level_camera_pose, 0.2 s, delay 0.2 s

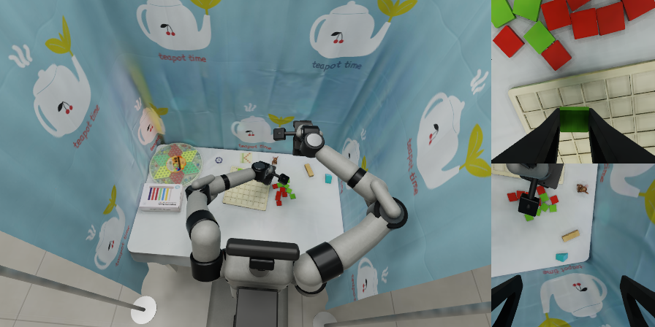R 229 896 644, 2 95 31, 5 -31 95, 89. L 133 1248 659, 12 99 3, -41 8 -91, 24. Camera 1314, 2 85 52, 100 -2 0
R557724411502595531505469595089 L533812415512599503459508409024

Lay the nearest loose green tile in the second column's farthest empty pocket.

L522813421515599504468509406019
